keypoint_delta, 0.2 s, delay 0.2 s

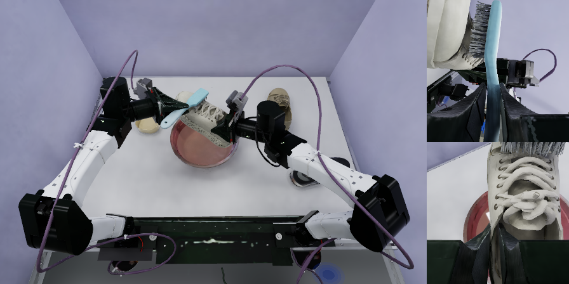R 6 614 410, -89 19 42, 45 15 88, 7. L -88 537 435, 86 21 47, 13 -97 20, 16. Camera 849, 0 86 50, 100 0 0

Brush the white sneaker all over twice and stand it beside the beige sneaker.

R500500500503499506497497495 L520508489503522484507490488
